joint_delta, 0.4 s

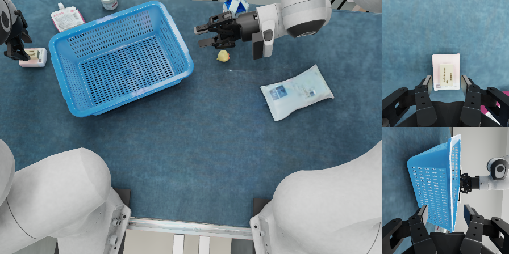R joints -24 39 27 -120 66 111 74, 484 4 106, -18 96 -21, -4 20 98, 56. L joints 31 14 0 -141 14 161 -124, 433 511 70, 5 13 -99, 99 11 6, 47. Camera 1 2 804, 30 2 -95, 7 -100 0

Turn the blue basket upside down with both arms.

R500500500500500500500499 L504413495438407478409500
